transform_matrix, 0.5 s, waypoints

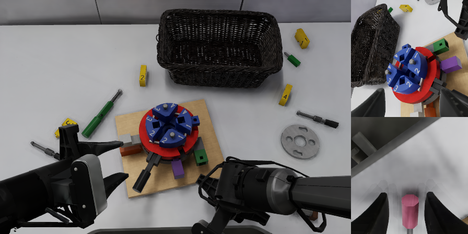R 172 -107 20, 15 -10 -98, 55 84 0, 31. L 186 93 219, 53 -66 -52, -77 -12 -63, 43. Camera -9 9 698, 50 -1 -87, -1 -100 1
right matrix: -0.825 0.546 0.146 0.172 0.537 0.838 -0.100 -0.107 -0.177 -0.004 -0.984 0.020; gripper: 0.031
left matrix: -0.358 -0.767 0.532 0.186 -0.738 -0.116 -0.665 0.093 0.572 -0.631 -0.525 0.219; gripper: 0.043

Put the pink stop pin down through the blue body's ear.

right matrix: -0.823 0.549 0.146 0.172 0.540 0.836 -0.099 -0.108 -0.177 -0.003 -0.984 0.016; gripper: 0.027
left matrix: -0.359 -0.766 0.533 0.185 -0.738 -0.116 -0.664 0.093 0.571 -0.632 -0.524 0.220; gripper: 0.044
